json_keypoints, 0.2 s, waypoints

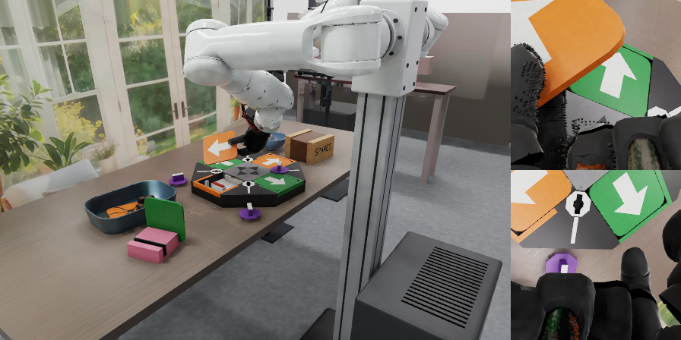R 472 -89 262, 26 73 -63, -44 67 60, 22, tips -6 -139 193, 4 -155 186, 0 -131 118, 8 -123 102, 20 -127 101. L 443 61 151, 79 55 -26, 25 -68 -69, 4, tips -17 154 184, -6 151 173, -19 132 96, -3 134 89, 8 132 78. Camera -325 938 550, 56 -73 -38, -79 -61 0
{"right": {"points": [441.5, -177.3, 338.0, 481.4, -103.3, 249.8, 463.2, -75.4, 274.9], "thumb": [-6.1, -139.0, 192.6], "index": [4.3, -154.7, 185.8], "middle": [0.3, -131.3, 118.4], "ring": [8.3, -123.1, 102.3], "little": [20.1, -126.9, 100.8]}, "left": {"points": [347.8, -5.1, 182.1, 446.0, 52.9, 143.1, 440.1, 69.1, 159.5], "thumb": [-16.9, 153.6, 184.5], "index": [-6.1, 150.9, 173.5], "middle": [-18.5, 132.3, 96.2], "ring": [-3.4, 133.8, 88.8], "little": [8.5, 132.0, 77.6]}}

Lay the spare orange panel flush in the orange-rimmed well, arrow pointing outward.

{"right": {"points": [441.3, -177.2, 339.1, 481.6, -104.5, 249.8, 462.3, -74.8, 276.2], "thumb": [-5.7, -139.4, 192.4], "index": [4.5, -154.1, 185.4], "ring": [8.4, -123.1, 102.4], "little": [20.2, -126.9, 100.9]}, "left": {"points": [361.0, -5.0, 201.9, 448.2, 58.6, 148.6, 443.9, 72.7, 162.1], "thumb": [-17.1, 153.7, 184.5], "middle": [-18.6, 132.3, 96.1]}}
